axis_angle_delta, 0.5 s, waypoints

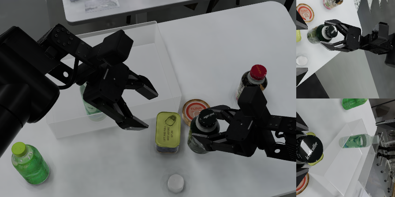R 488 -173 139, 58 64 -50, 73 -68 -2, 65. L 497 -44 247, -38 -66 -65, -87 49 1, 65. Camera 157 35 867, 50 -12 -85, -24 -97 0

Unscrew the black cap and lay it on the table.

right position: -0.1 1.6 2.5; rotation: -0.02 -0.04 1.00 20.9; gripper: 5.0
left position: 0.0 -0.2 0.1; rotation: -0.34 -0.34 -0.88 0.1; gripper: 6.6
